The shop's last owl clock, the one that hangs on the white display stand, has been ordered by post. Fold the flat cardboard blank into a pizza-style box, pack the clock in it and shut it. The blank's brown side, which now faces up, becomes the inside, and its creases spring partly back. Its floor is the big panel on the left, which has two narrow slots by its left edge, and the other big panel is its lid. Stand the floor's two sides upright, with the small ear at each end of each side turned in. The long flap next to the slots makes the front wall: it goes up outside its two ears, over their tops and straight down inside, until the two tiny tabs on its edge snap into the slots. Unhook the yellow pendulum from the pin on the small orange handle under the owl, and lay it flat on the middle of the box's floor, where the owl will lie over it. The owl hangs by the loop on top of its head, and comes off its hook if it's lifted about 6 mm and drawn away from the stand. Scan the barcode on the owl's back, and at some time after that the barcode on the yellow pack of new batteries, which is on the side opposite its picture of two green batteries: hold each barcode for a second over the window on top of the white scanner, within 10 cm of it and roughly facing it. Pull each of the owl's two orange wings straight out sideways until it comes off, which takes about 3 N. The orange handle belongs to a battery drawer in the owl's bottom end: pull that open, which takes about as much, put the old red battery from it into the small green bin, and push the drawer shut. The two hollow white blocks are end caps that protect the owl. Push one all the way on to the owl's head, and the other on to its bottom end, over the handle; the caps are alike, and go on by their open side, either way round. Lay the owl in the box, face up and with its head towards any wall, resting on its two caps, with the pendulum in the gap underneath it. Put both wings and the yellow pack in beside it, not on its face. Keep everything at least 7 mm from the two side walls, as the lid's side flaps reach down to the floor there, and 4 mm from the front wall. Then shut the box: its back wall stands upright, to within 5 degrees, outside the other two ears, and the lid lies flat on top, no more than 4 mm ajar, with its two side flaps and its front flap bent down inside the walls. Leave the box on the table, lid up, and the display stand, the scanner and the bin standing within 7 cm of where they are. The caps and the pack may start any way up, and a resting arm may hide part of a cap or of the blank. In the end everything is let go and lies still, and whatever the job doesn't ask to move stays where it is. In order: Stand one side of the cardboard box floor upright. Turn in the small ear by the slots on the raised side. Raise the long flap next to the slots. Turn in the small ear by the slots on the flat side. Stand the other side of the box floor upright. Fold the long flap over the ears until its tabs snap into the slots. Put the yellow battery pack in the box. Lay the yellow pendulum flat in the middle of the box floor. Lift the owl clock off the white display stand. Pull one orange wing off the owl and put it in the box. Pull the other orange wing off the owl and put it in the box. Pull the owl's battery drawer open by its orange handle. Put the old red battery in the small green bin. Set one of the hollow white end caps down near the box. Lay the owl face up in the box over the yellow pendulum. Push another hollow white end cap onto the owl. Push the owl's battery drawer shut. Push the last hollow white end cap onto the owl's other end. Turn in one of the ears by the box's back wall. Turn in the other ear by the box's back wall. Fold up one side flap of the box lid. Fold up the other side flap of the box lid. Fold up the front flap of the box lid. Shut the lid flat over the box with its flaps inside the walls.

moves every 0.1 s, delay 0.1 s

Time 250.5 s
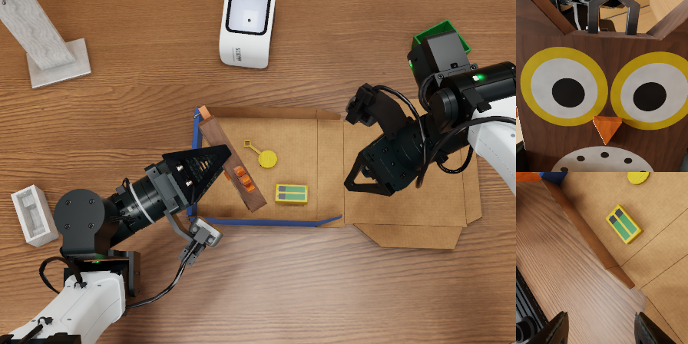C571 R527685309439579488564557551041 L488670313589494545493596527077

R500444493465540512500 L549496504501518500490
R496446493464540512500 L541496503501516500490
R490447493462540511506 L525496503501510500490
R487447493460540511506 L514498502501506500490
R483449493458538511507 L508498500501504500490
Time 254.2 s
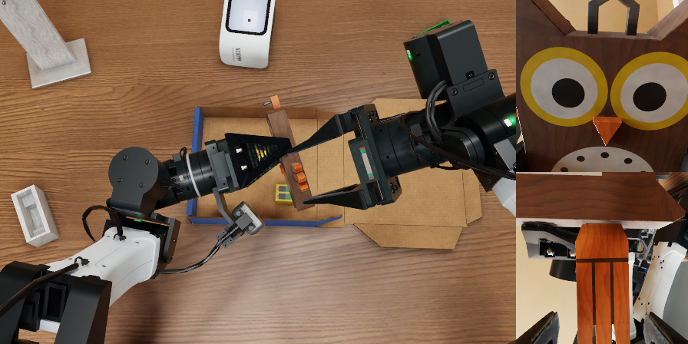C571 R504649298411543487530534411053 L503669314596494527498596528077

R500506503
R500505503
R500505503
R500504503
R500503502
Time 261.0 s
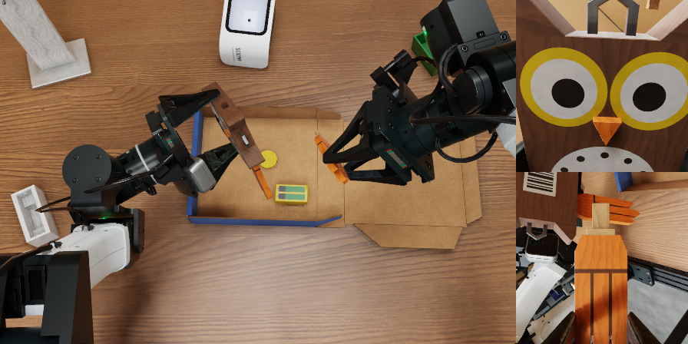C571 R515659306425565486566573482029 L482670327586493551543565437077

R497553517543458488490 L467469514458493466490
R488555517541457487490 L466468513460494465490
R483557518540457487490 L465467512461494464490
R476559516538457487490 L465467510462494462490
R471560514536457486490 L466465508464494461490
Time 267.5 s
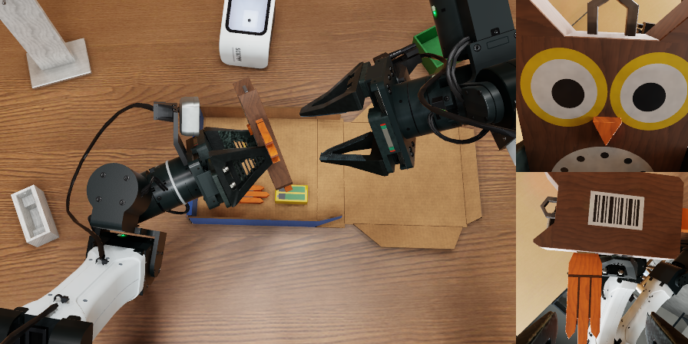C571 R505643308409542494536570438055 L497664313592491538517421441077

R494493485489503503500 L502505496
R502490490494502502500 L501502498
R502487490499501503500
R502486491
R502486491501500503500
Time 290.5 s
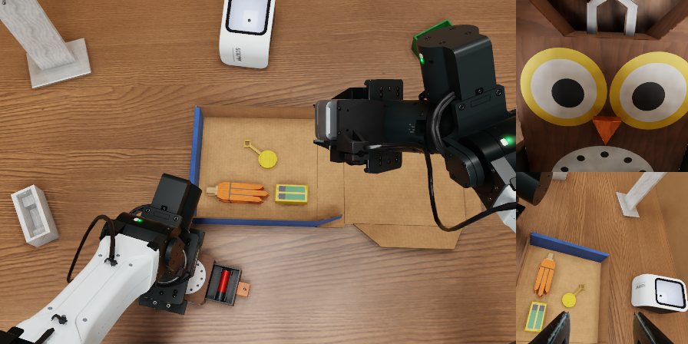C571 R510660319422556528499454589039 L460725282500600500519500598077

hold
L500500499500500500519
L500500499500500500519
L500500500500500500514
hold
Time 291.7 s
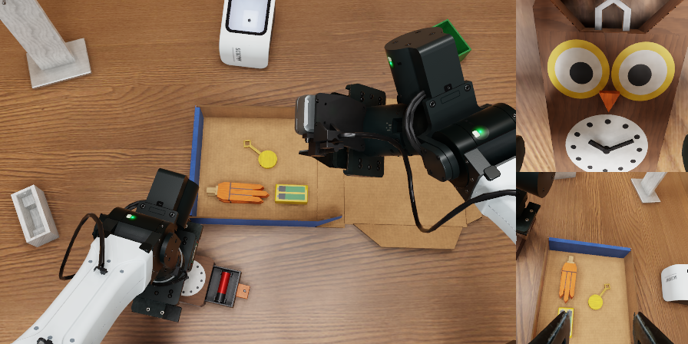C571 R504668316427566518509482598039 L459716281499600499519502598094

R470526486458531493495 L492463510505505501500
R472528483459534490495 L470476516509515505495
R472528482461536488500 L450488521511523509495
R473529479464539486500 L435495522512532514492
R474530477466540484500 L429500519511539517494
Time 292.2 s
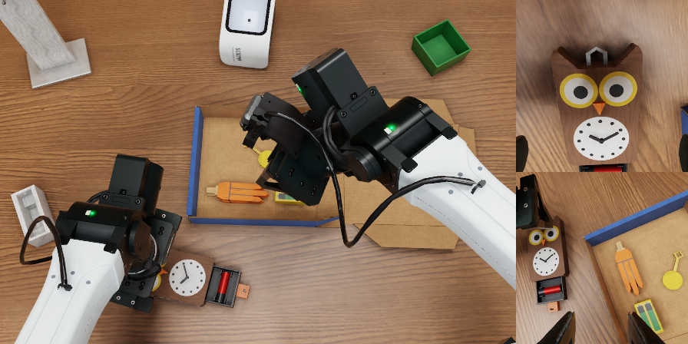C571 R492680307443582504546528584033 L447708286494599509532493595087

R476531474470542481495 L427502516509543519492
R476532473473544480495 L428502515508546520494
R478532470478546478495 L430502514506547521492
R480532469482547476500 L434503513505548520494
R484532468488549475500 L446505512503545516494
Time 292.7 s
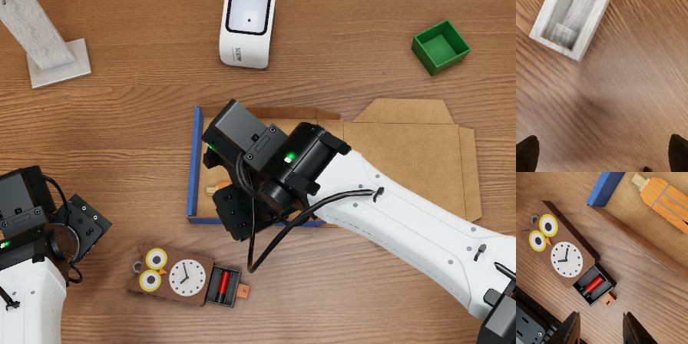C571 R482694293469595493587531539026 L414708295477592532570493571074

R485531467493550475500 L458507510502541513500
R489531470498548477495 L479504509502531507500
R491531473503545480495 L494500507502520504500
R495533485504533486500 L501497507502512501500
R498534493505522490500 L500496506503506501500
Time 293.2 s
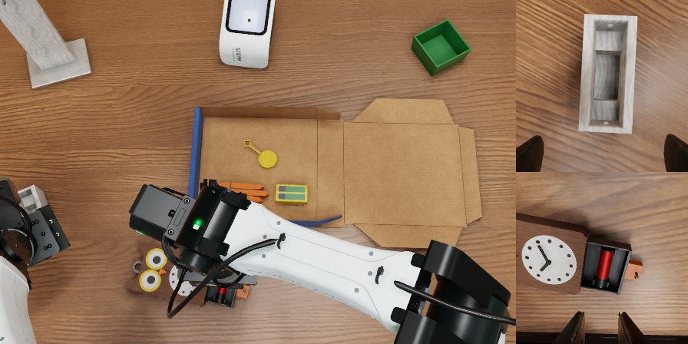C571 R477707278495600496599504487021 L404711296480590539589501545071

R501535501504513494500 L499496505503503500500
R505538500503506495500 L498496505503502500500
R508530497501502494500 L498497504
R509519496501500494500 L498497503
R506510497501499496500 L498497502
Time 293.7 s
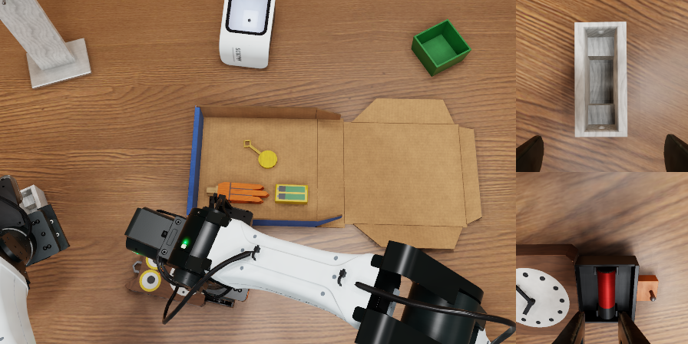C571 R476716279497600499597502476021 L404711297481589541591500542071

R505508497501499496500 L498498501
R505507497501499496500 L498498502
R505507497501498496500 L498498502
R504507497501498497500 L498498501
R504506498 L499498501
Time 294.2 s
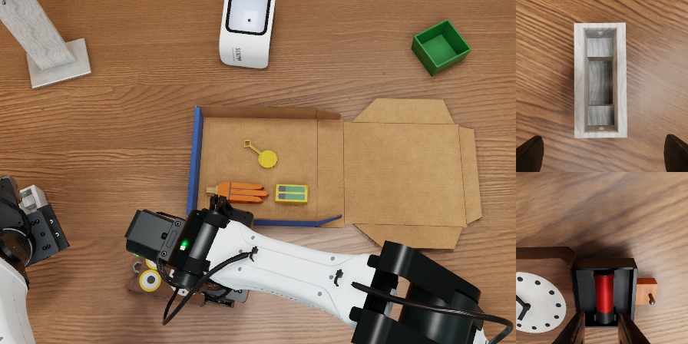C571 R477717279498600500597502476021 L404711297481589541591500542071

R503503499 L499498501
L499498501
L499498501
hold
hold
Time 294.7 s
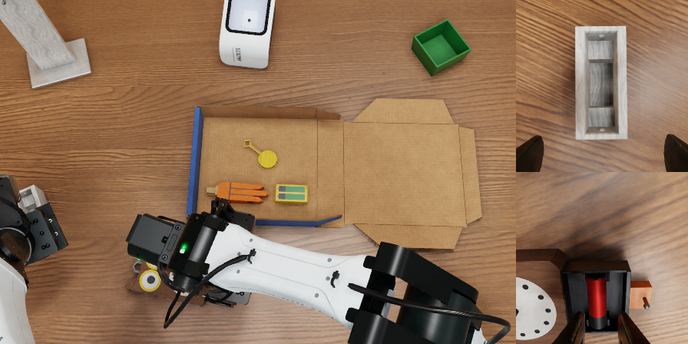C571 R478718279500600500597500476021 L404710297481589542591500542071

hold
hold
R498503498 L501512498499499499500
R497506498501498500500 L503522497
R497508497 L506530493496499497500
R498510498 L510535490494499495500
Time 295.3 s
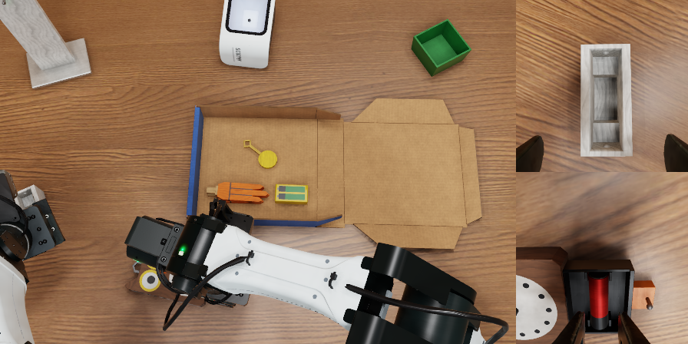C571 R477719278500600501598500478021 L402712299479587544591501542071

R500510500 L507531493495499496500
R501509501 L505526495496499497500
R501506500 L507521492496500497500
R501505500 L507518493496500497500
R501505501 L506516495497500498500
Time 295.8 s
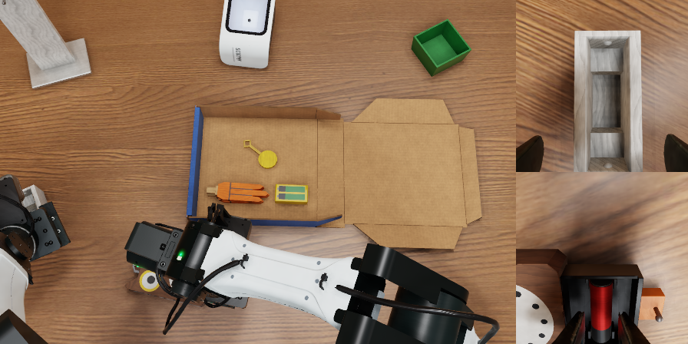C571 R476722278500600501598500478021 L401718300480588543591500542071

R501506501 L505517497497500498500
R501507500 L504516497497499498500
R501507500 L504516497497499498500
R501505500 L505513496
R501503501 L506511495497500499500
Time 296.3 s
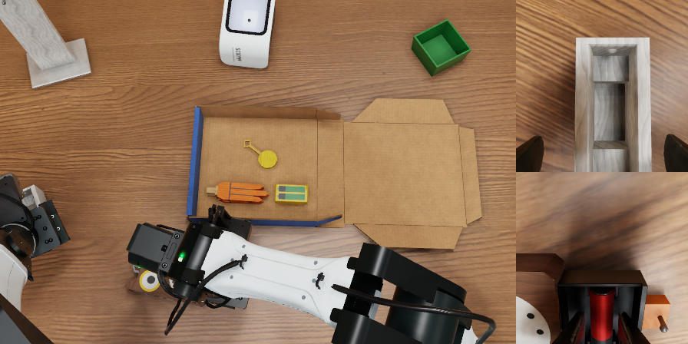C571 R477724278500600501598500478021 L400720302479588543590500543071

L506510494497500499500
L507510494497500498500
L508510493497500498500
L507510493497500498500
L507510494497500498500
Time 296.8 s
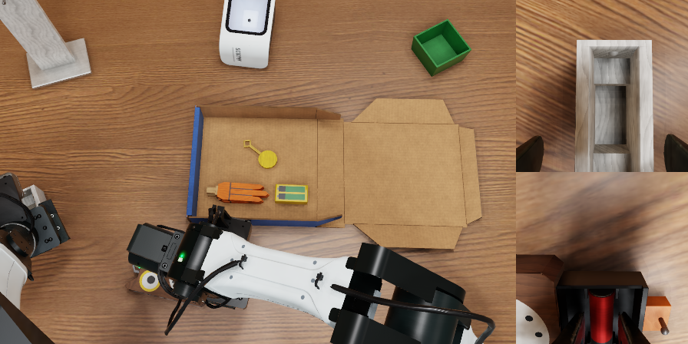C571 R476724278500600501598500478021 L400721302480588543590500543071

L505507495
L503504497
L501501498
L501500499
hold
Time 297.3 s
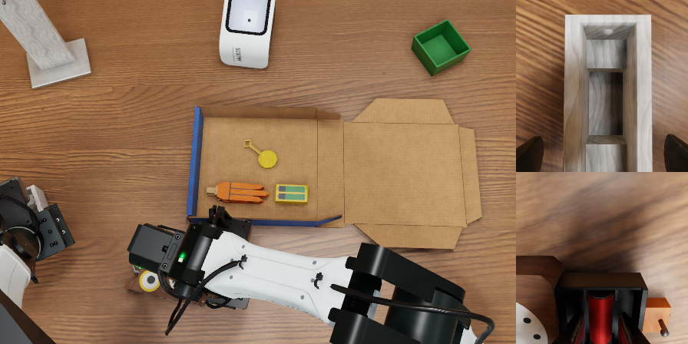C571 R477725278500600501598500478021 L401723300481589541590499543071

hold
R500500500500500501487 L500500500500500500462
R500500500500500501487 L500500500500500500462
R501499500500500500495 L500500500500500500482
L500500500500500500493
L500500500500500500493
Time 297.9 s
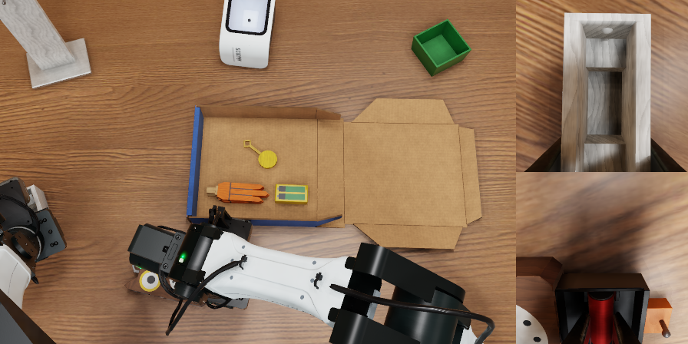C571 R476725278500600501598500478013 L401723300481589541590499543041

R500499500500500500504 L500500500500500500493
R497487502500500502500 L498482503501500501490
R493475503501500503500 L495465506503500503490
R492468503501500504500 L494453509504500503504
R491463504502500505500 L492446514506500504500
R494451506502500505500 L508452518507501498490
R496439508502500506500 L525462521508501491490
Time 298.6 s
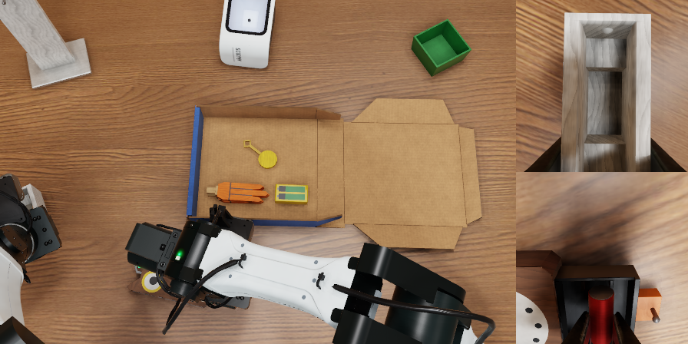C571 R479721277506600499598494479013 L404712299484591538590498543041

R508447526505501507500 L546472523508501482504
R522462542507501507500 L559476524508500476500
R538477554507501504500 L566473522506499472490
R546486556507500501500 L568469519505497471490
R544487554507499501500 L568465514502496470504
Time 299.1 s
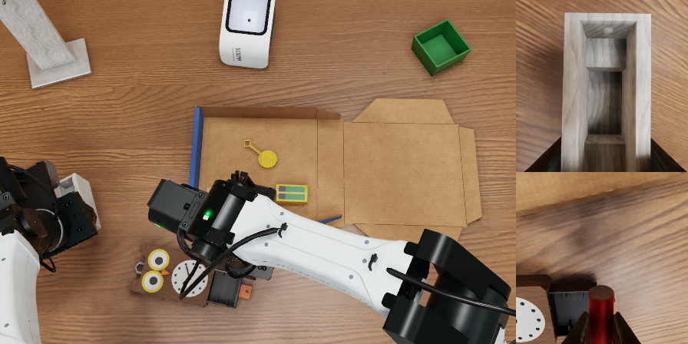C571 R488711289504600502597497476013 L426709301510593535588476541041

R543485553508498501500 L569463509500495470500
R542484554509497502500 L569462502495495470490
R543485554509497501500 L569462497491495470490
R544485554509497501500 L570464496488494471504
R545485553508497500500 L571466496485494472500
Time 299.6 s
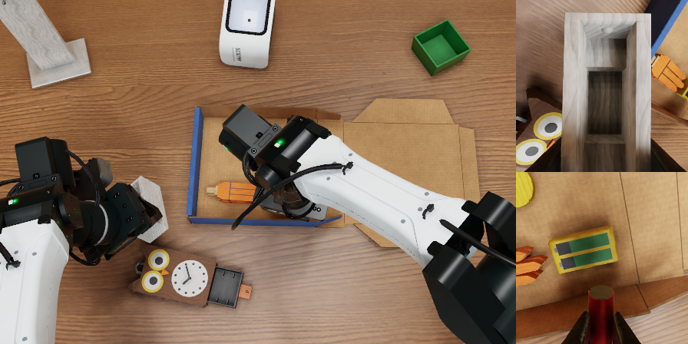C571 R509711312505599509596497473013 L457700297544587520572452550041

R545485553508497500500 L574470496481494472490
R544484554509497500500 L575474496477494472490
R543484555510497500500 L576479493472494473504
R542484557509497500500 L576480492469495475500
R542485559509497500500 L574480485465496480490
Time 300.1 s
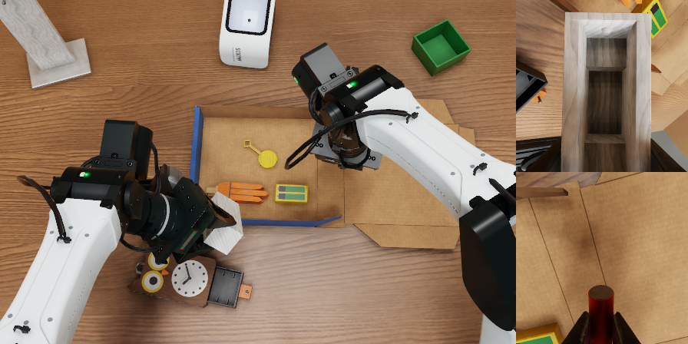C571 R529709332507599515596498472013 L486696292567574494558453566041

R542489559508497499500 L572481479462497483490
R543493557507497498500 L568482471460498488504
R543493557507497498500 L565482466459499492500
R543492558508497499500 L555487467463500495490
R544491558508498499500 L546492472467500497490
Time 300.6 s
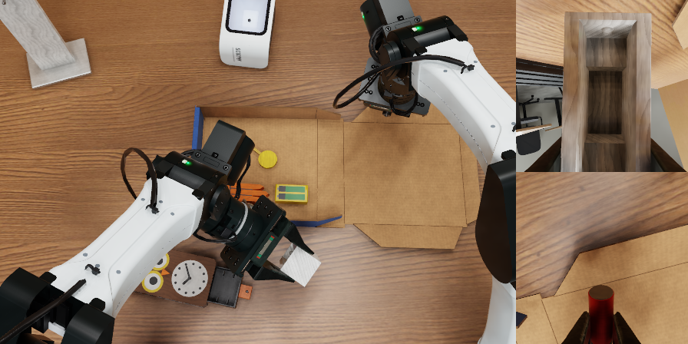C571 R548708354508597522596499471013 L511696278572557460558484580041

R544491558508498499500 L530501484476499498504
R543492557507498499500 L520508493484498497500
R542493553506498499500 L512513500491497496490
R540494550506498499500 L506519498493498497490
R528503537505498500500 L503523496493499498504
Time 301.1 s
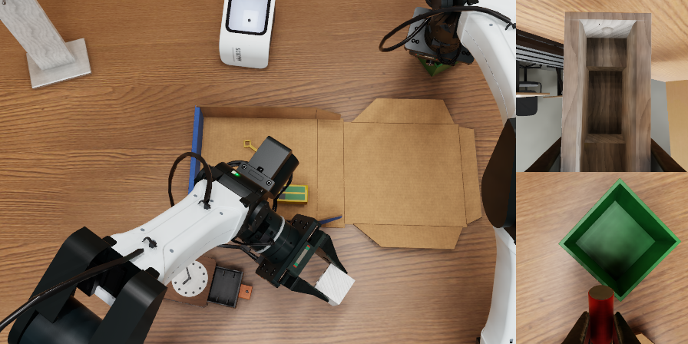C571 R567708376511595530595498470013 L519703274572550452557497582041

R516512525504498501500 L502524497494500498500
R505520515503498502500 L502513497495500497490
R499523511503498502500 L502503497496500497490
R498527504 L502497498497500497504
R498532500499499502500 L502497498497500497500
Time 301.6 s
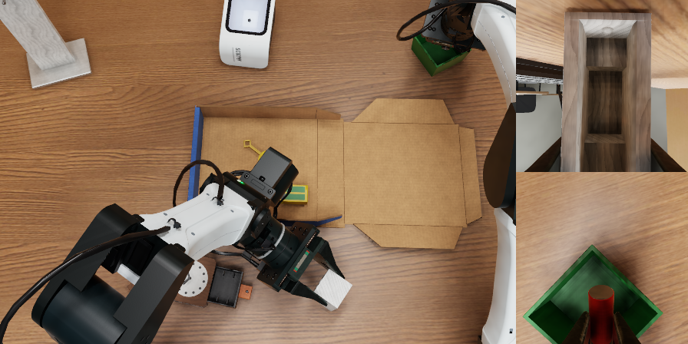C571 R572715382512593535596498471013 L519710274572549451557499582041

R498523499498499502500 L502497498497500497490
R497514499498499503500 L502497498497500497490
R498505501 L502497498497500497504
R498502502 L502497499
R497502502 L501498499499500499490
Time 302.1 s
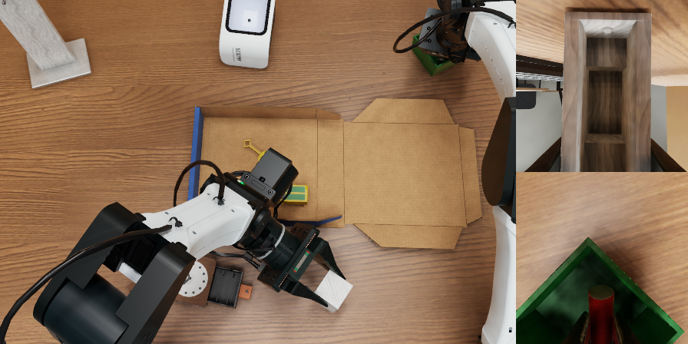C571 R572721382512594533596497471013 L519710273573546450557500582041

R496502502
R497502502 L500499500500500500504
R498501502
R499499502 L500500500500500500490
R499498503
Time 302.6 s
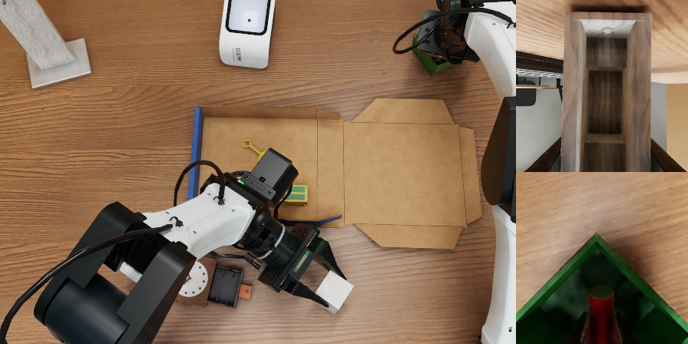C571 R571722381510594532596500472013 L519709273573545449557500582041

R500497503 L500500500500500500504
R500497503
R500496503 L500500501500500500490
R500496502
R500498501 L500500500500500500504
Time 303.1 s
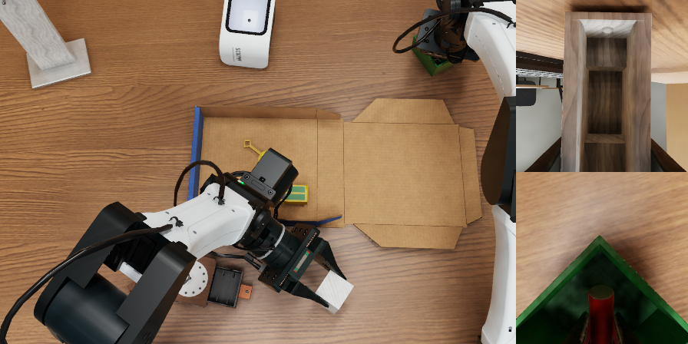C571 R571721382509594533596500472013 L519709273573545449557500582041

hold
L500500501500500500490
R500499500500500499514 L500500500500500500524
R501499500501500499510 L500500501500500500525
R501499500500500499505 L500500501500500500515
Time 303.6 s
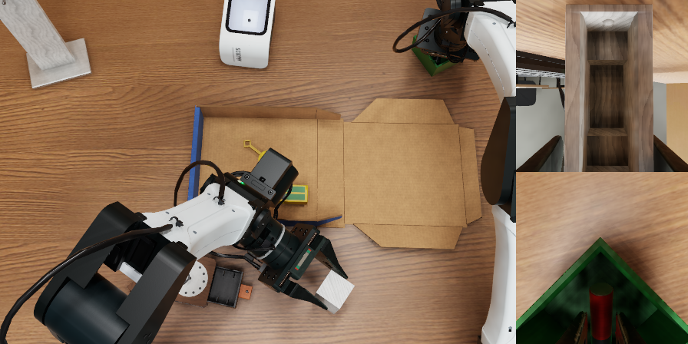C571 R571721382509594533596500472025 L520709273573545449557500582063

hold
R501500498
hold
hold
R501481502502501500500 L495488510503499499500
R501463505504501500500 L491476518504499498500
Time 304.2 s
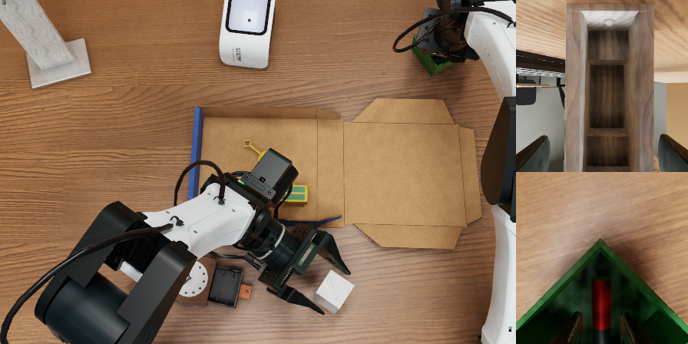C571 R571721382509594532596500472024 L519709272573545448557503582064

R502453505504501500500 L487469522506500497500
R503449504504501500500 L485467523509500496500
R515460489502506502510 L478472518512500499500
R527471475499511503510 L473477515513500503500
R541483457495516505518 L457489512518497516509
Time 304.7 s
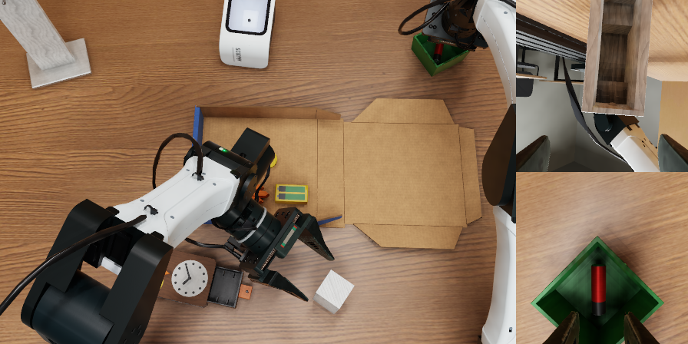C571 R573711379510595529595499470033 L511699277573546449554508584064

R548488449494520507513 L445501509521494527509
R548490446494521508519 L433508506523491537511
R545490447494522509514 L425515502520487544507
R542489447494521509520 L420519503519485547511
R541489448495521509513 L417519504519484549508
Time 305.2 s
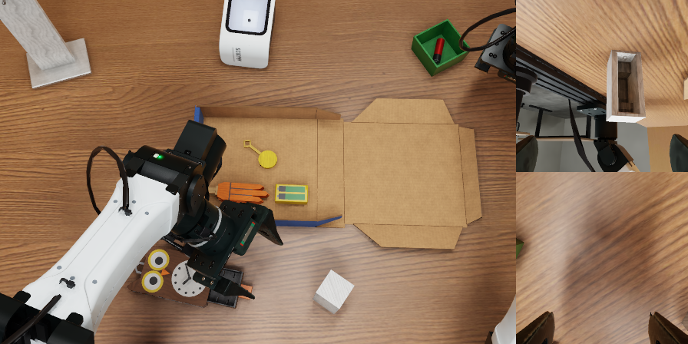C571 R596711357511599512583498445066 L489698280553580473542502591082

R541490448495521509519 L415519505519483549510
R541490448495521509514 L413517506519482549507
R535491454496519508515 L428525505515485540505
R529492460498516507509 L444533505511489531500
R514491477500510505500 L463538503506492521500
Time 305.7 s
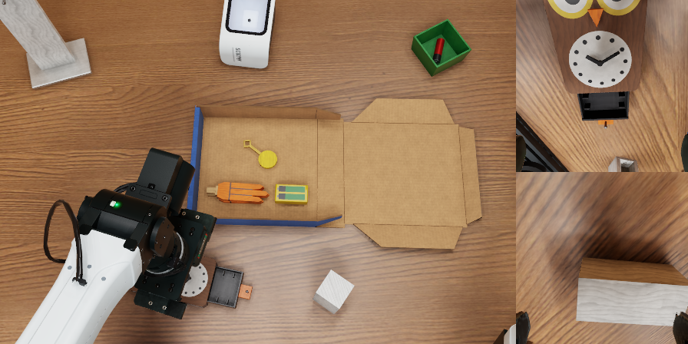C571 R616711337504600499566497425093 L465707281511599497526500597093

R502490489502505503500 L475537501504495514500
R496489497503503502500 L483525499501496509500
R493489499503501502500 L486513497500498507500
R493489499503501501500 L489504499501498506500
R493489499503501501500 L490503500501498505500
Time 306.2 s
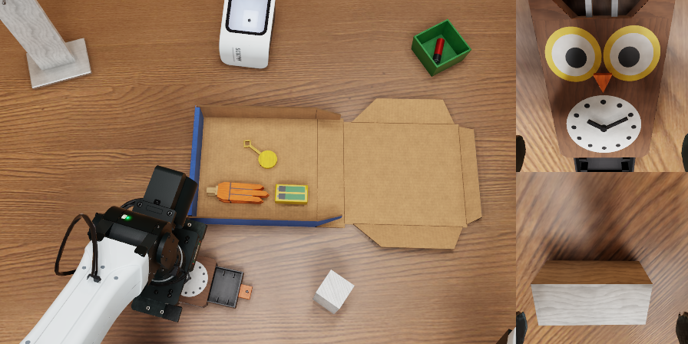C571 R618711334502600498563497422093 L461715281504600499523500597093

R494491499503501501500 L490503499501498505500
R495495500 L491503499501498505500
R496500500 L492502500501499504500
R498502500 L495500501501499502500
R499502500 L497500501
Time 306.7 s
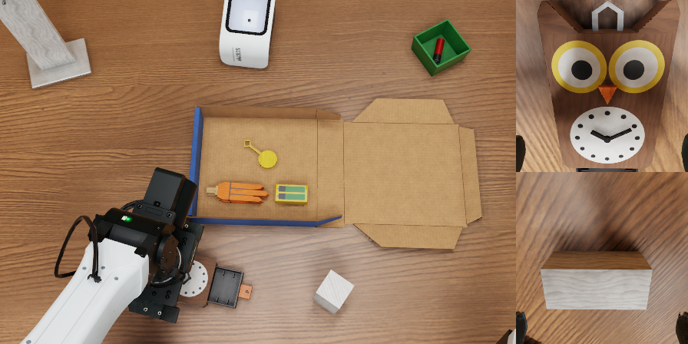C571 R617709333501600500562500421093 L459716281500600500522500598093

hold
hold
hold
hold
R499501501499488500500 L504502501501501501500
R499502501499476500500 L507506502
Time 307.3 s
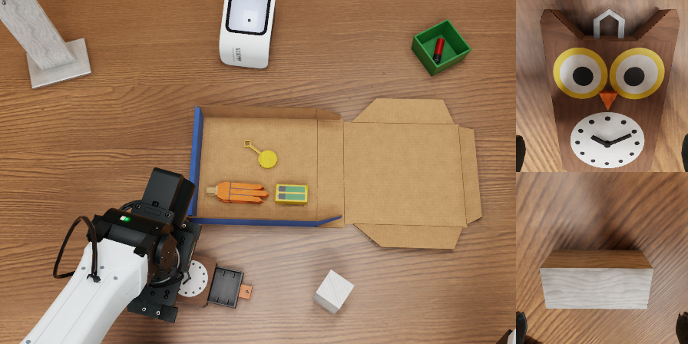C571 R617709333501600500563500422093 L459716281499600500521500598093

R499502502500461499493 L506510501
R500503502500452499493 L504514498498500502500
R499504501499447499492 L502517496497500502500
R500504501499445499495 L501519496498500502500
R500504501499443499493 L500519496
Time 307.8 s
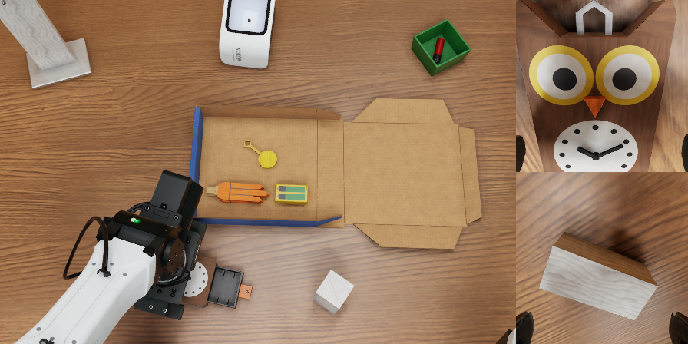C571 R616709333500600500593499463083 L460721283499600503521497598093

R500504501499443499495 L500519495497501501500
R500505501499442499494 L500513495497501501500
R500506502499442499500 L500508495497501501500
R500509502500443499494 L501503497
R500512501499444499495 L501503498
